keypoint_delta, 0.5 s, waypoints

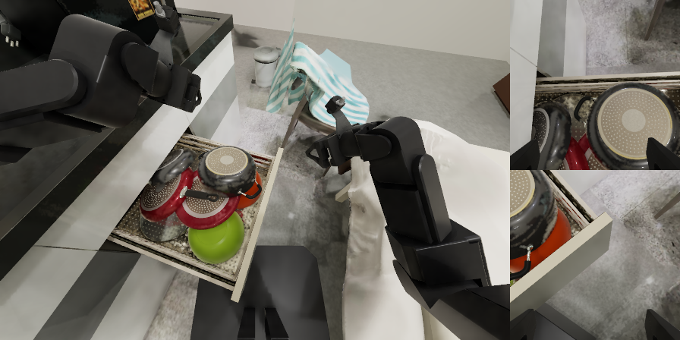R 175 352 272, -35 80 49, 85 4 53, 70. L -160 228 327, 8 76 64, 94 15 -29, 69. Base. Camera 323, 0 87 50, 100 0 0

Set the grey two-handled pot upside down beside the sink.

R460456504528524415466533429 L531542547465539421522547437 B500500500
